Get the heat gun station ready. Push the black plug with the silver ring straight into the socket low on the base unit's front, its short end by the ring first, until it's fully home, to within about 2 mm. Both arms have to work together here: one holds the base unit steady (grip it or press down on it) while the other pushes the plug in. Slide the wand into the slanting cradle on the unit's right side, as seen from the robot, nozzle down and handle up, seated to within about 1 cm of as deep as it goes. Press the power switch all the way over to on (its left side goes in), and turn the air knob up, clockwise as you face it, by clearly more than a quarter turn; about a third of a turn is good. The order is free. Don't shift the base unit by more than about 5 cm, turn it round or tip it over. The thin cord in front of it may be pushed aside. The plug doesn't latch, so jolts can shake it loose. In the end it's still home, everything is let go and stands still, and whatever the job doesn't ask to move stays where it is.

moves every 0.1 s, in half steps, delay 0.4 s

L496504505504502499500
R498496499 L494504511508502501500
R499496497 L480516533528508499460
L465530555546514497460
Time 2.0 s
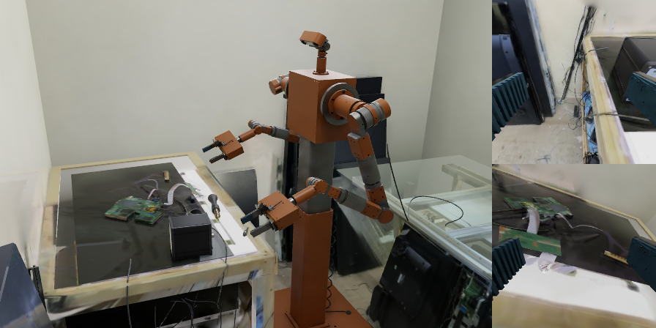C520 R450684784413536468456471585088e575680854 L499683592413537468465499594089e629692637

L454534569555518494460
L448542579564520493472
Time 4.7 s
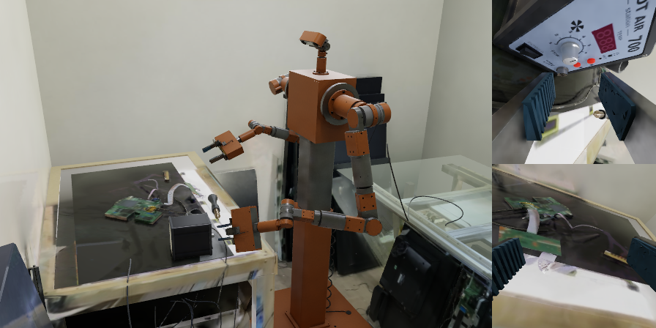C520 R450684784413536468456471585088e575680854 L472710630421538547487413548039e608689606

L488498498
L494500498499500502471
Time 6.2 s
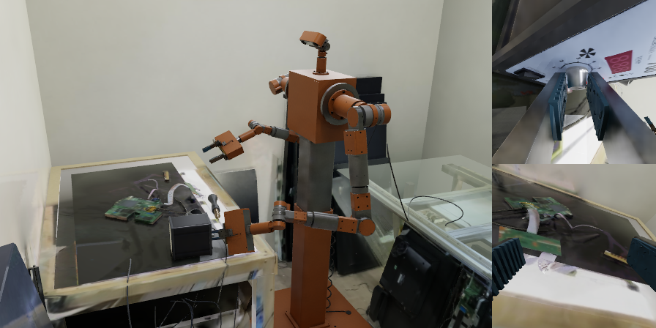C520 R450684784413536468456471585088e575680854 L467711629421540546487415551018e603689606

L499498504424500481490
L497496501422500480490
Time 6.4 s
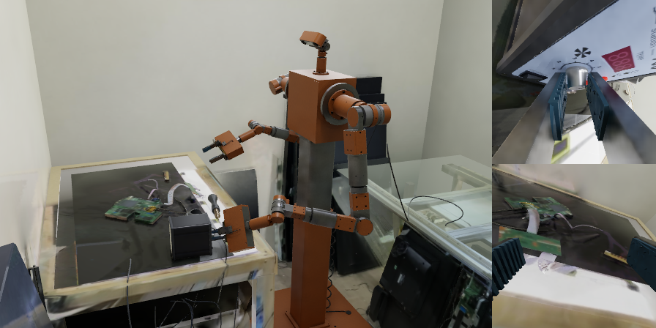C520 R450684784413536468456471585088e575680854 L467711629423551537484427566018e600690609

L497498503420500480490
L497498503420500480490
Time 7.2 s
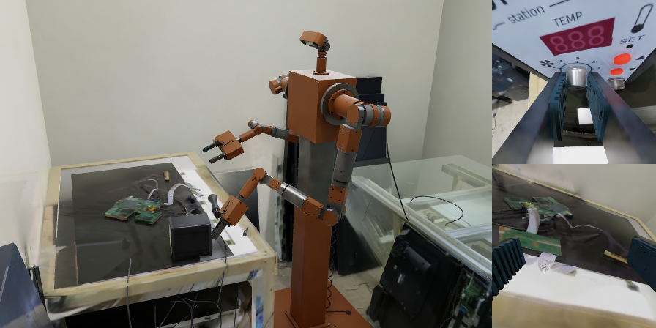C520 R450684784413536468456471585088e575680854 L467712626442570459477535591018e576689628

L499502502465500490490
L499502502479500494504
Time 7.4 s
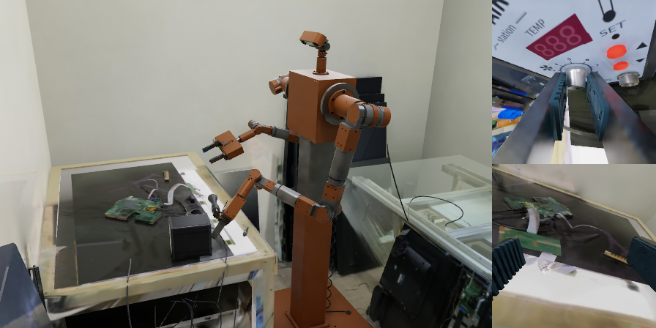C520 R450684784413536468456471585088e575680854 L467711626447559439481562576017e571688632

L500500500490500498500e511504529
L500500500498500499490e518508532
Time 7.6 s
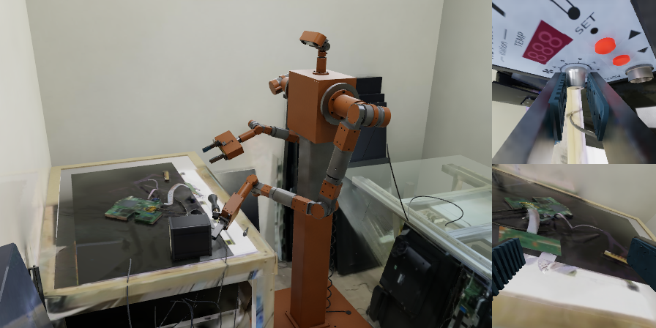C520 R450684784413536468456471585088e575680854 L467711626450546427484578560017e569687637

L504504501501498498517
L502502501500500500518
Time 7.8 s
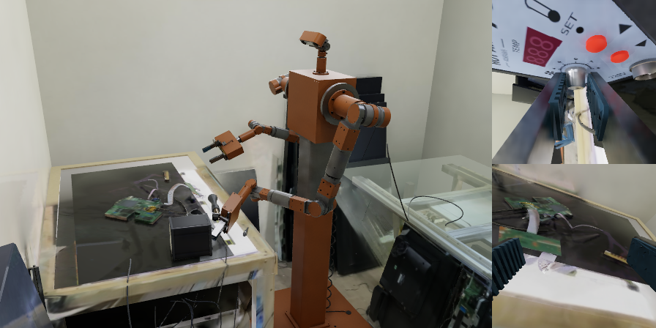C520 R450684784413536468456471585088e575680854 L467711625452539422487585551017e567687639

L500502500500500500512
hold
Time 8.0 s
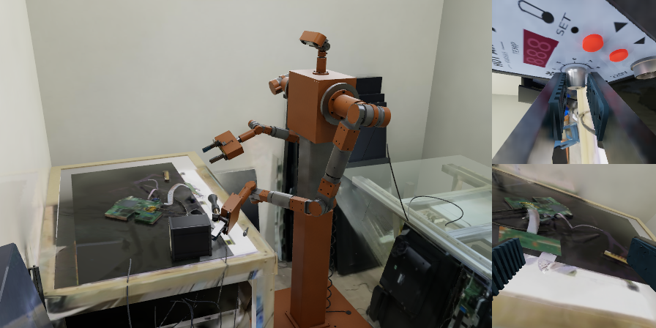C520 R450684784413536468456471585088e575680854 L467711625452537421487587548017e568687641

hold
hold
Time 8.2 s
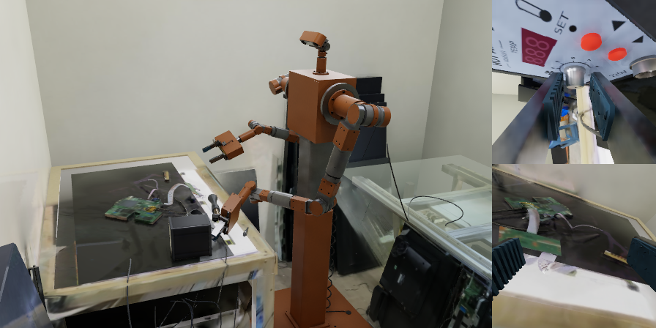C520 R450684784413536468456471585088e575680854 L468711625452537420487587548028e569687643

hold
L509496503
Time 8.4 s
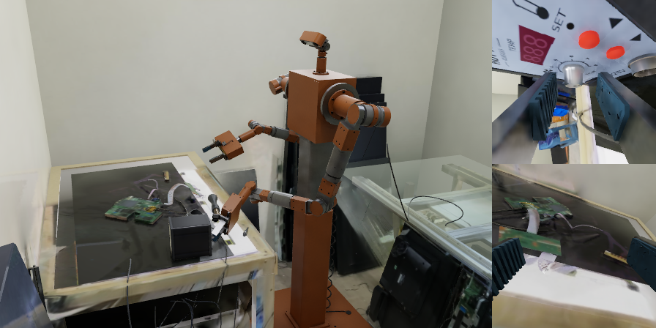C520 R450684784413536468456471585088e575680854 L468711625452537420487587548034e569687643

L521494506
L528494506
L531492507
L519494505e530510522
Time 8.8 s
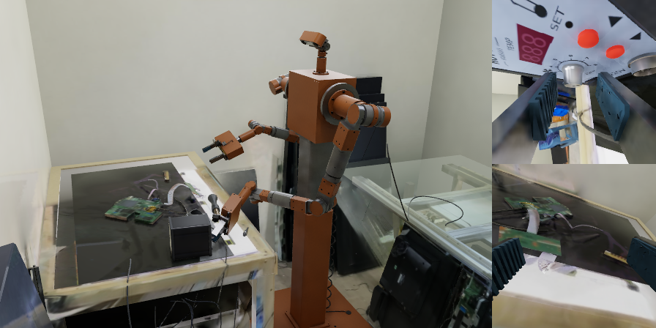C520 R450684784413536468456471585088e575680854 L468711625452537420487587548034e569688643

L508500503e523506525
L506504502
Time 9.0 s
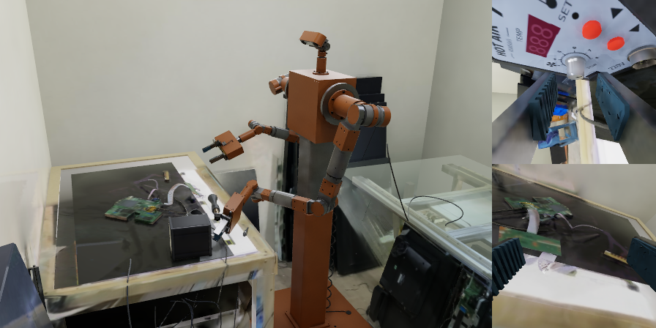C520 R450684784413536468456471585088e575680854 L470711626452537420487586549034e571688643

hold
hold
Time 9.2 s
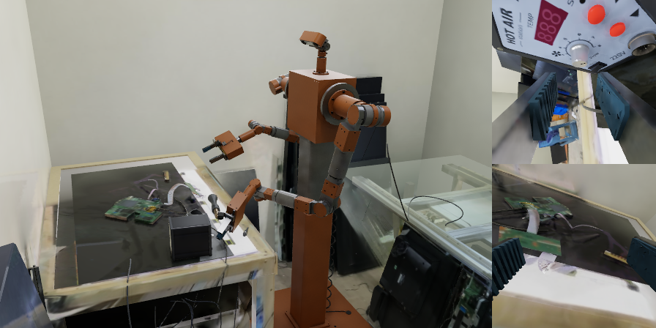C520 R450684784413536468456471585088e575680854 L473709627452537420487587548034e573689644

hold
hold
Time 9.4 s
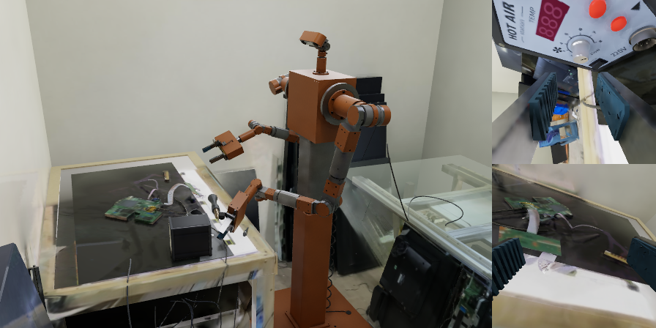C520 R450684784413536468456471585088e575680854 L474710627452537420487587548034e575690646

R499500497 L501500503501500498500
R499500496 L501500503501502496500
R499498480497498497500 L507500511502506484500
R495498466494496494500 L513502517502510471500
R492492440491494490500 L520502528505518457510e507500528
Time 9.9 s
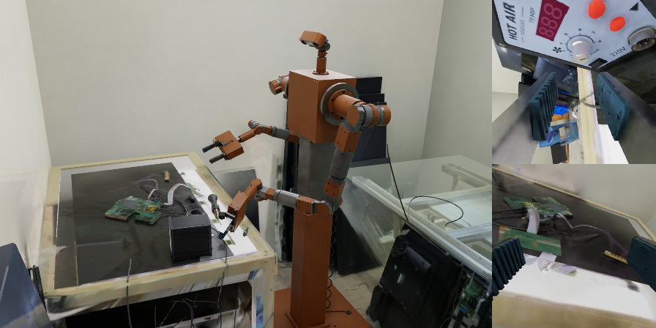C520 R450684784413536468456471585088e575680854 L474710627452537420487587548034e575690646

R491490418489492490500 L525502537507524445510e502498537
R486484391484490486500 L531504545512532438500
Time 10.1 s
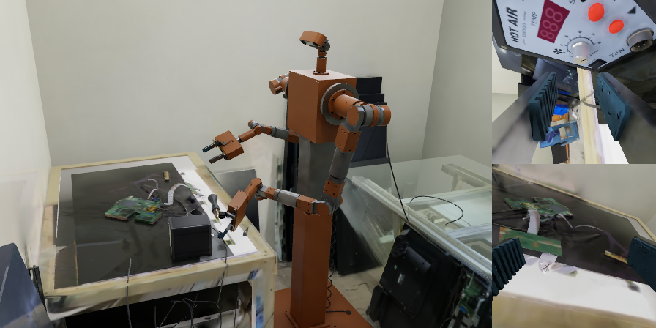C520 R449684782413537467456472585088e573681852 L475710627453540421493587549034e575690646

R486484374481488481500 L531500549513538435500
R483478358480488478500 L533498550514544437500
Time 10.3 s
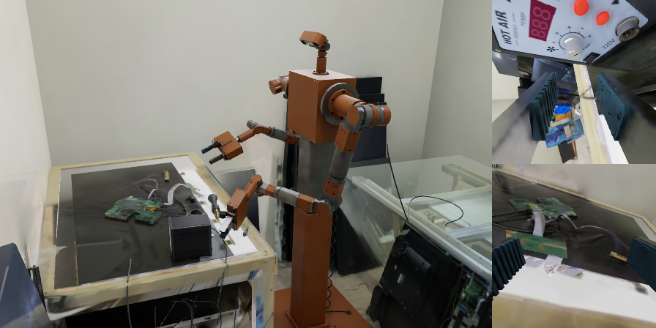C520 R449684779415539465454475585088e570683850 L476710629454546424505587549037e575690648

R482480349479488475500 L530498551517550440500
R482476343477488475500 L531502549518554443500
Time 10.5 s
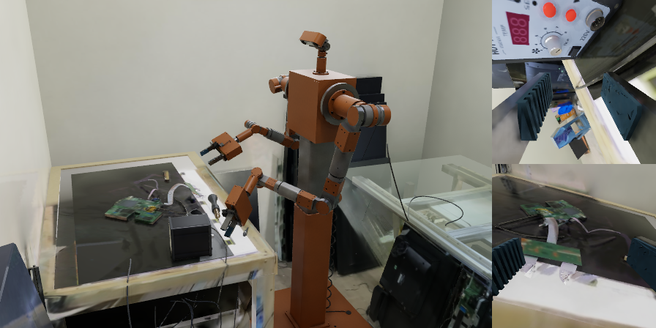C520 R448684766419543459449483584088e561688840 L480711635460561432536579550044e575689652

R485480346480488474500 L531504549521554448500
R484478343482488472500 L531504549524558451500
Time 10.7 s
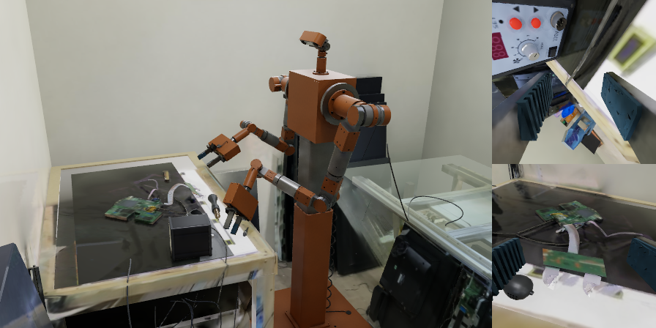C520 R447682755423546455445491583088e554692831 L483711639465571439556568547044e573688653

R485478346482488472500 L529502549526560456500
R485476346482490472500 L527502544526556465500
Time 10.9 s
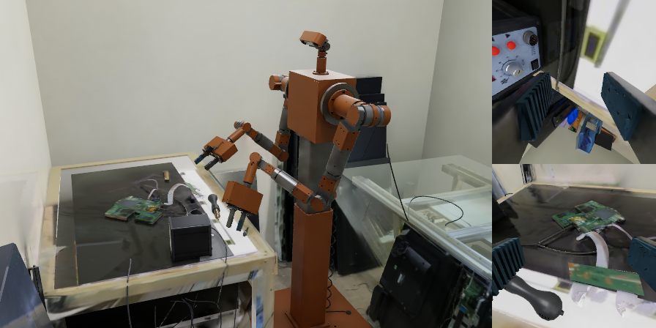C520 R445681740430549448442503581088e545694816 L487711644472582450578550538044e570687653

R485480346484490469500 L526504539525552471500
R487478347486488469472 L520504528520538480500
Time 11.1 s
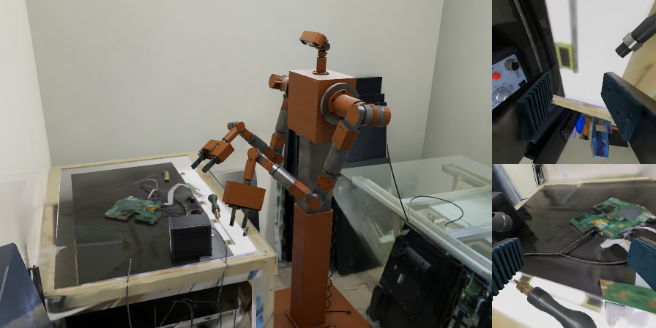C520 R444680723438552441439515578088e536694802 L491712650481591462593530523044e567686653

R489478347487488470472 L512502521516528486500
R490482362489490473481 L507500511509516493500
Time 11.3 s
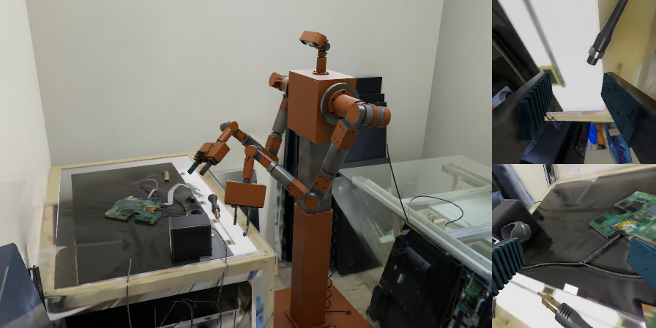C520 R442678707446555436438527574088e529691789 L494713655489596475599513504044e564684652

R489482366489492473493 L502500505503506497500
R491484388494494476500
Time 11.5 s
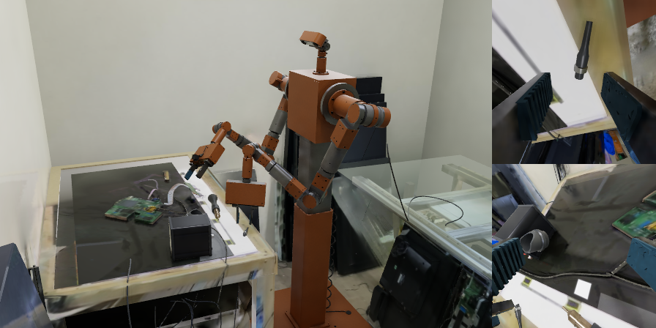C520 R441677691456557431439538570084e523686777 L497714659495599485599503487044e562684651

R493484406494494481500
R495488437496494488500
